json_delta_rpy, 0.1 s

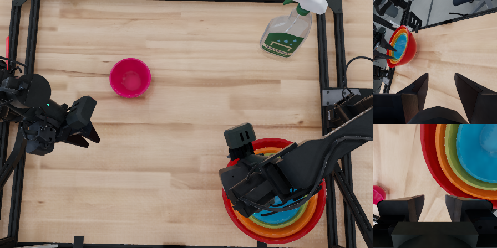R -146 -143 162, 14 36 -92, -91 -33 -27, 36. L -105 180 224, -42 -63 -65, -20 76 -62, 36. Camera -193 -28 929, 18 0 -98, 2 -100 1

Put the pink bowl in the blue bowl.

{"right": {"position": {"x": 19.1, "y": 21.1, "z": -1.5}, "rotation": {"roll": 0.1, "pitch": -0.3, "yaw": 1.2}, "grip": 0.46}}
